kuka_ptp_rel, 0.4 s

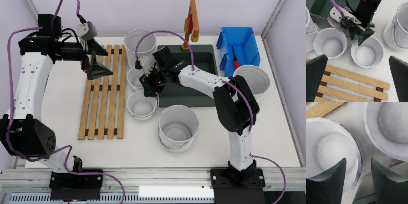R joints 36 116 85 -21 -27 -15, 352 37 87, 17 68 -71, 89 -41 -18, 35. L joints 0 90 94 -60 66 48, 327 163 318, 23 -91 -34, -96 -28 9, 87. Camera -171 1 943, 48 1 -88, 0 -100 -1

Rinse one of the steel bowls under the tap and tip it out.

R: PTP_REL {A1 0.07, A2 0.07, A3 -0.27, A4 0.29, A5 -0.01, A6 0.08}
R: GRIP(0.0)
L: GRIP(87.2)
